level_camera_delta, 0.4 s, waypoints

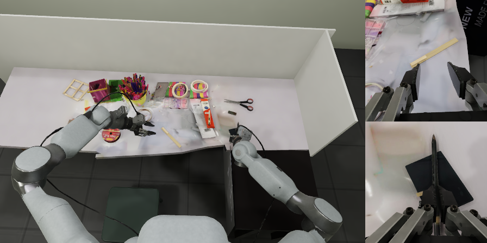R 316 1218 579, 14 80 58, 97 0 -23, 8. L -116 1131 573, 69 71 16, 22 0 -97, 38. Camera 1233, 2 88 48, 100 -2 0

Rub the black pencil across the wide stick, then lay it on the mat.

R500501501500500500518 L500500500500500500501
